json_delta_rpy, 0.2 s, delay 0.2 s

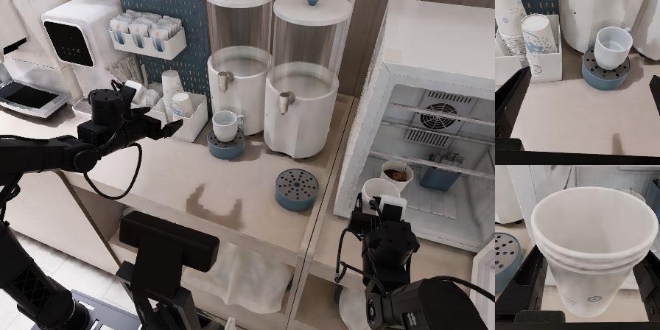R 400 -261 169, 99 8 -10, 8 -100 0, 65. L 433 273 236, 95 -13 -29, -13 -99 -1, 100. Camera -83 -147 722, 64 24 -73, 35 -94 -1

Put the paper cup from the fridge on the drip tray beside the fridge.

{"right": {"position": {"x": -2.8, "y": 29.2, "z": 1.7}, "rotation": {"roll": 0.0, "pitch": -0.5, "yaw": 4.1}, "grip": 0.61}, "left": {"grip": 1.00}}
